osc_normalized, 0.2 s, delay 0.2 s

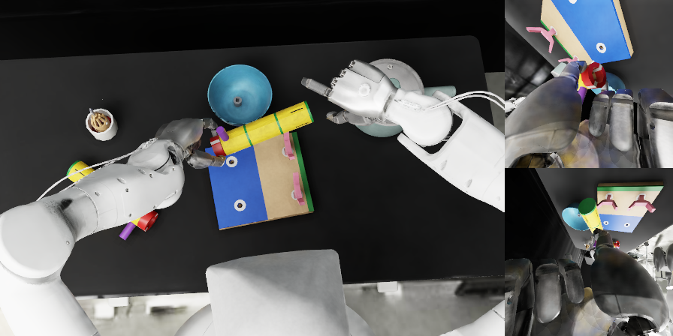R 532 -155 258, 44 30 -85, -68 -51 -53, 70, tips -65 -50 201, -62 -133 200, -30 -76 98, -10 -80 92, 9 -86 81. L 499 66 97, -8 -49 -87, 97 18 -19, 45, tips -49 70 195, -50 126 196, -25 80 96, -5 82 91, 13 87 82. Camera 124 27 1283, 26 -3 -96, -11 -99 0

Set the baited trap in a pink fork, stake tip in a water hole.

[0.000, 0.000, 0.000, 0.000, 0.000, 0.000, -0.52, 0.000, 0.000, 0.000, 0.000, 0.000, 0.000, 0.000, 0.000, 0.000, 0.000, 0.000, 0.000, 0.000, 0.000, 0.000, -0.035, 0.020, 0.009, 0.003, -0.075, -0.047, 0.26, 0.000, 0.000, 0.000, 0.000, 0.000, 0.000, 0.000, 0.000, 0.000, 0.000, 0.000, 0.000, 0.000, 0.000, 0.000]
